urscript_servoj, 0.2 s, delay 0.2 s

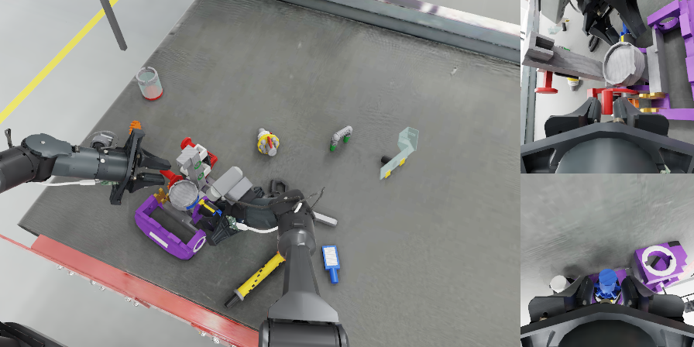R joints 19 123 -84 59 55 -86, 391 2 35, 2 75 -67, -93 25 26, 32. L joints 3 102 -62 -71 42 -11, 416 130 97, 47 -64 -61, -66 20 -72, 14. Camera 131 -195 760, 46 17 -87, 35 -94 0
servoj([0.3281, 2.1447, -1.4610, 1.0296, 0.9686, -1.5059]) # right
rq_move(161) # right
servoj([0.0483, 1.7718, -1.0748, -1.2479, 0.7268, -0.1941]) # left
rq_move(214) # left

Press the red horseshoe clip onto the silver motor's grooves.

servoj([0.3263, 2.1436, -1.4479, 1.0161, 0.9607, -1.5105]) # right
rq_move(255) # right
servoj([0.0529, 1.7783, -1.0740, -1.2208, 0.7024, -0.2131]) # left
rq_move(255) # left
